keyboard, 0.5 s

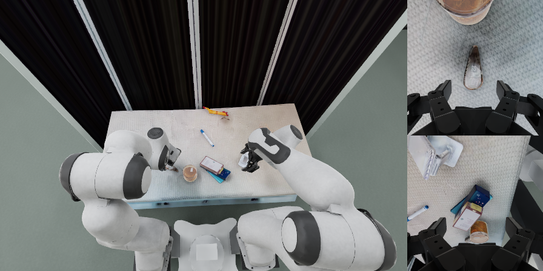R 185 984 428, -50 87 1, -3 0 -100, 85. L -213 1104 470, 1 100 0, -46 0 -89, 66. Camera 1168, -1 86 51, 100 1 0

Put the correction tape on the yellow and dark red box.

R> w1 L> f8 e1
